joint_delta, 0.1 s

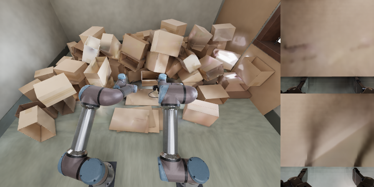R joints 86 -33 72 -128 -89 90, 768 -196 1, -1 0 -100, 100 -6 -1, 87. L joints 75 -31 67 -126 -90 -101, 788 206 -1, 0 0 -100, -100 6 0, 88. Camera -100 6 1046, 66 2 -75, -1 -100 -3

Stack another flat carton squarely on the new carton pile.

R497477501520501497499 L503479500519499503500
